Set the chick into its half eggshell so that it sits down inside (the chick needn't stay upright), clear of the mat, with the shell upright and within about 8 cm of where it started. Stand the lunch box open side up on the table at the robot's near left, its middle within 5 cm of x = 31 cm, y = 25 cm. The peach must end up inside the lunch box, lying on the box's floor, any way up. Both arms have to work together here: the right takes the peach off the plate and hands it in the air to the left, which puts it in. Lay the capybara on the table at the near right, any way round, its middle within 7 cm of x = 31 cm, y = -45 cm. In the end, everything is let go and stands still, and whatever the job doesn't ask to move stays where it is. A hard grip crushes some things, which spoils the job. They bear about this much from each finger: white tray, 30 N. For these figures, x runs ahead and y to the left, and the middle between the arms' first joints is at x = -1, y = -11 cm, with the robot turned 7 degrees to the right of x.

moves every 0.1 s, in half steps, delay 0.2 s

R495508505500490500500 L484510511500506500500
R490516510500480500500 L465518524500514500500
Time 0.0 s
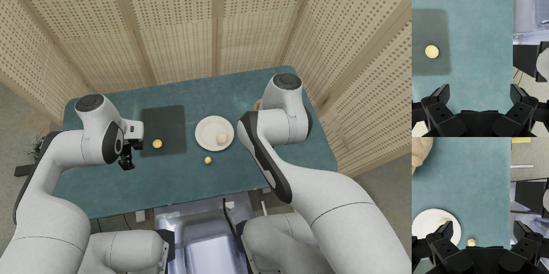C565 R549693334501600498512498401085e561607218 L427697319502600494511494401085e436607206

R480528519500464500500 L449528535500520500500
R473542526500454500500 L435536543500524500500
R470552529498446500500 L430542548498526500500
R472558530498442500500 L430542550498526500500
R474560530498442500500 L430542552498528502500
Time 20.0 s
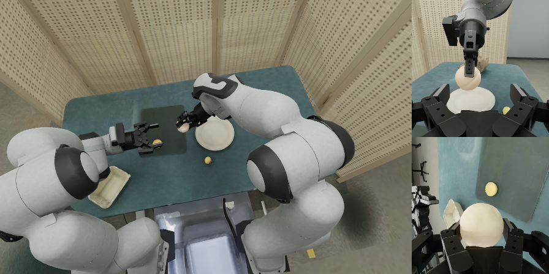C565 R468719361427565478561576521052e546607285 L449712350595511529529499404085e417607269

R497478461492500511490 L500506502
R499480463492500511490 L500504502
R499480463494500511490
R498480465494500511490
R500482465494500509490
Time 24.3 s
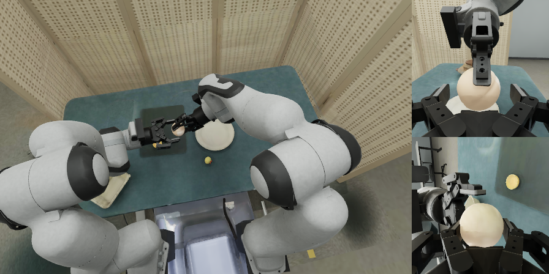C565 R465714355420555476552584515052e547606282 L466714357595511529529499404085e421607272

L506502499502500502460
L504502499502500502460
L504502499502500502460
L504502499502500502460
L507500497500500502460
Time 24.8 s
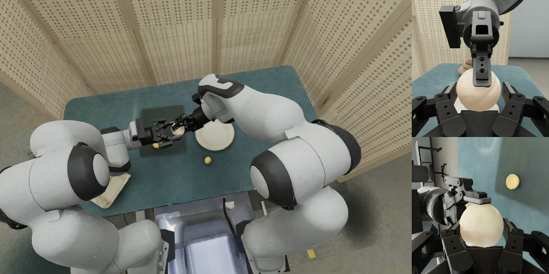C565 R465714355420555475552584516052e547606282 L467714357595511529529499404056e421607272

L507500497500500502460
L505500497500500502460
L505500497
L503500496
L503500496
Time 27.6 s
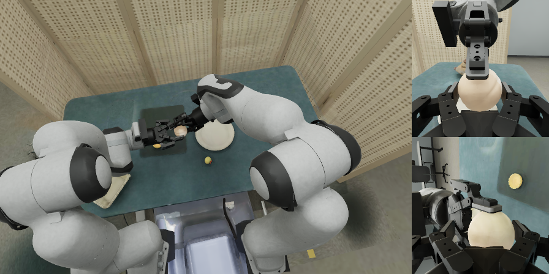C565 R463713354419554475552584515080e547606282 L469714356595513528528499404056e422607271

R511508504 L491498506
R510508502 L495498503
R508508499
R505508497
R526492503 L480494496
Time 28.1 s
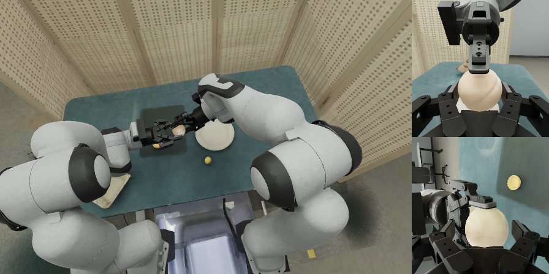C565 R464713355419554476552584515080e547606281 L467714356595513530530500405056e422607271

R547474511 L459492489
R566464518498502500500 L440492481502504500490
R576454520496502499500 L430492471502506502490
R576464520495506493500 L428500462502510513490
R574476518495508485500 L433506457502514523490
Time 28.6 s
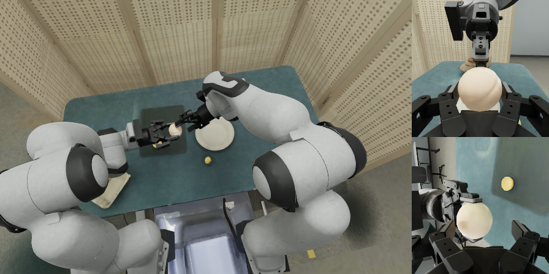C565 R473711359421556478554583516080e549605280 L461714355594513530530500405056e421607270

R568488516495510481500 L438510452503518529490
R566494516494512479500 L440512452504520535490
R567500520496514479500 L438518452503518539490
R571504525496516477500 L435522454505518540490
R571506525496516477500 L433524453505518540490
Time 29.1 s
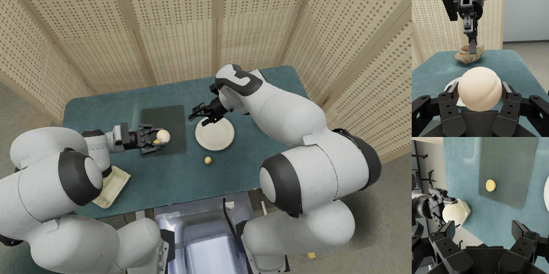C565 R487709364426565482564576512080e552603277 L448717347593528522522506403056e420605265

R571506525496516477500 L434526451503518539490
R570506527498516477500 L434528449503518541490
R570506529498516475500 L434526449503516541490
R570504529498516475500 L434526449505516540490
R568504529496516475500 L435526445505516540490
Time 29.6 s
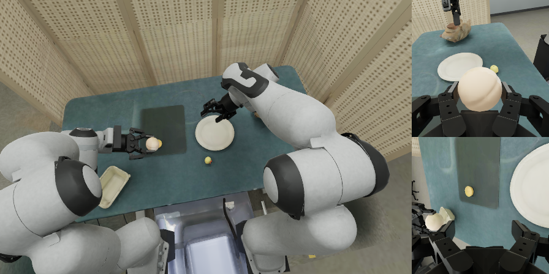C565 R502711369436576488576565505080e554603275 L436721340586548514509512401056e422603259

R568504531496516477500 L433526443503516539490
R569504533498516477500 L433526441503516539490
R569504535498516477500 L433526443503518541490
R569504537498516477500 L433526443505518541490
R569504537498516477500 L435526443505518540490
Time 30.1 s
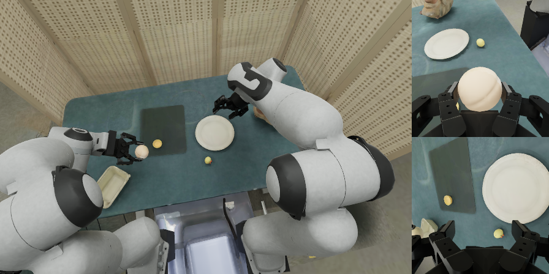C565 R516713375448585493585552498080e555603274 L424725332574567507496514401056e425601254

R569506537498516477500 L435524443505516540490
R568508539496516477500 L433524443505516540490
R568510539496516477500 L431524443505516540490
R568514541496518477500 L431524443505516540490
R567516543496518477500 L433524443505518540490
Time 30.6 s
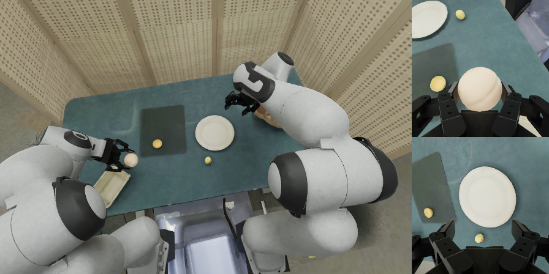C565 R530713380461592497592538490080e556603275 L412730324557582502483514403056e428600248

R569518545496516477500 L433522443505518540490
R569518545496516477500 L433522443505518540490
R569518545496516477504 L433522445505518540490
R569518545498516477500 L433522445505518540490
R571516545498518477500 L435522445505518540490
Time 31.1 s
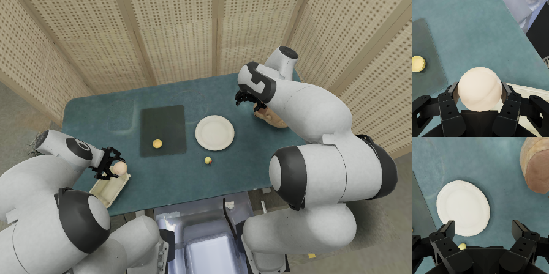C565 R544715386476597499595523481081e557604278 L399734316537593499470511405056e431600243

R569516545498518477500 L437520446505518540490
R548514537497514483500 L457514460503514529490
R543514534497512485500 L462512465503512527490
R537514531496510487500 L463510469504512525490
R537514531498510487500 L463510471504512525490
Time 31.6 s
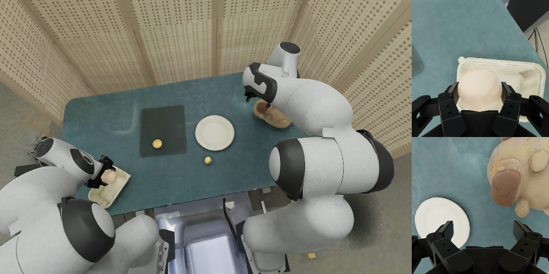C565 R556716391489599501596511473084e558605281 L389738309518598499460506408056e434600240

R532514526498508489500 L470508472502510521490
R528512525497508491500 L476506477501508518490
R522512522497508491500 L481504480501508514490
R520512522497508491500 L482504485501506514490
R519512520497506493500 L484502485502506513490
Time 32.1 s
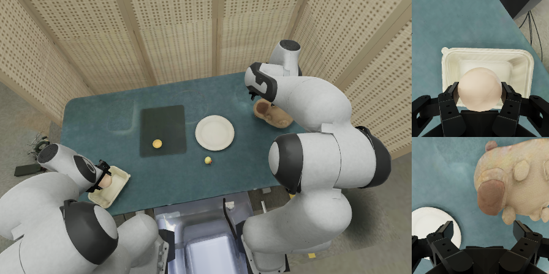C565 R562717394495600501595505469084e558606284 L384740305508600499456503410056e436600238

R519512520497506493500 L484502485502506513490
R519512520499506494500 L484502485502506513490
R515510517499506494500 L488502488502504511490
R510510514499504496500 L492502490501504508490
R504508513 L495500493501504506490
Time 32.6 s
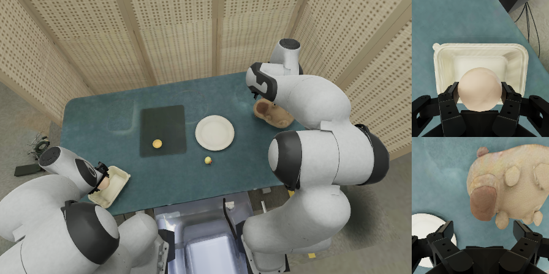C565 R566717395499600501594501467084e558607285 L381740303503600500454501411056e436600238

R502508513 L497500495501504506490
R500508512 L497498495501502506490
R500510510 L497498493501502506490
R500510510 L497498493
R499508508 L499498496
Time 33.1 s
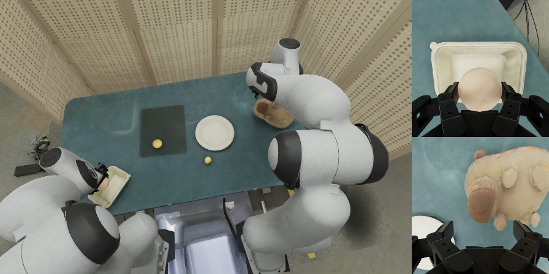C565 R566717396500600501594500466084e558607286 L381741303502600500453501412056e437600238

R499504504
hold
R498496498
R498496498
R499496496
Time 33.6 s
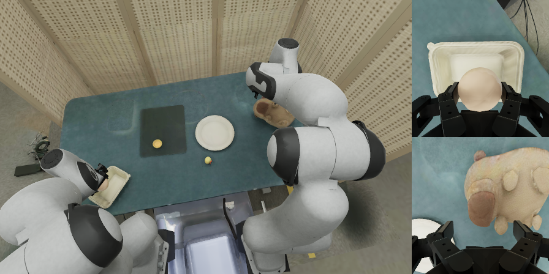C565 R566719397500600500594500466084e558608288 L381740302500600500452500412056e438600237

R499498496
R501498494
R501498494
R501498494
R499498496
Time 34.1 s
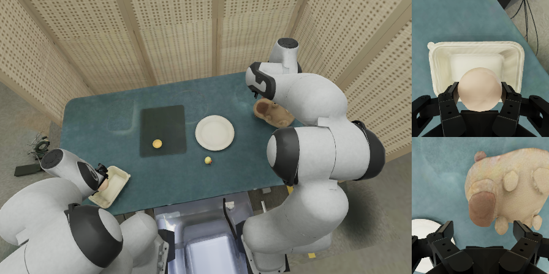C565 R566719398501600500594500466084e558608288 L381740302500600500453500412056e438600237

R499498496
R499498496
R499520496498506500500 L506522503
R500542498498512502500 L509542506498498498490
R500564500500516502493 L513560506
R501580504500516500493 L513570506
R501584508502514500495 L509570506
R498580510502512500500 L505568505
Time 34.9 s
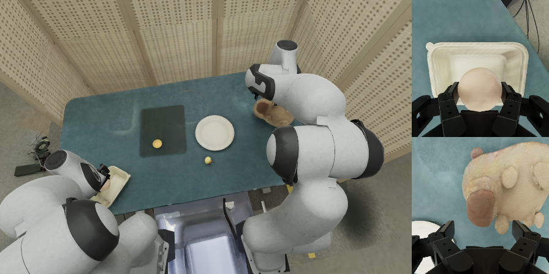C565 R567724396501600498592499460077e558609290 L382745303499600501454500411056e434600241

R498568512504508503500 L503560505
R498560512504504503500 L501554504
R498550510506502503500 L499544504
R498544510506502503500 L497538504
R496536509506502503500 L495530505
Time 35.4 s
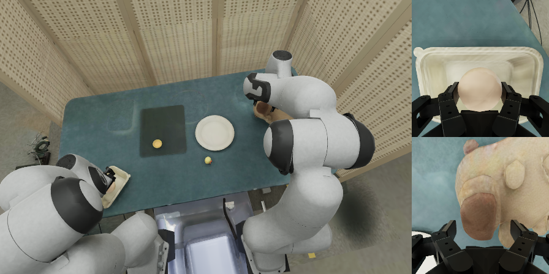C565 R567735397502600497590497457076e558612295 L383755303500600500453500411056e425601251

R497530508506502503500 L493524505
R497522508506502503500 L491516506
R497516508504502503500 L491512506
R497514508503502505500 L491508506500498500520
R497512508503502505500 L491506506500498500520
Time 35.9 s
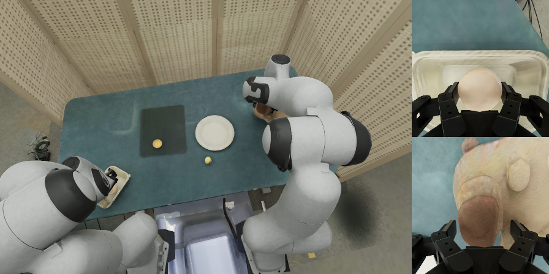C565 R567738397502600498590497457076e558613297 L384758302500600500453500412056e422602254

R495512507503502505500 L491506506500500500520
R497510506 L491506504498500500513
R498506502 L493506505
L495506503
L498504502
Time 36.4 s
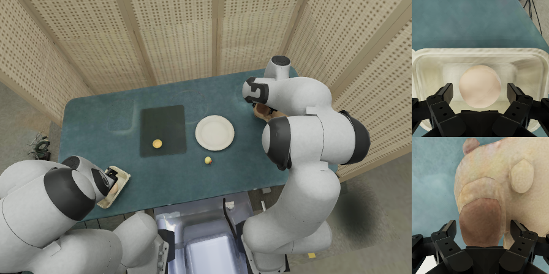C565 R567740398500600499589499455076e558614298 L383759303500600500453500411076e421602255

hold
hold
hold
L498498498
L498498498
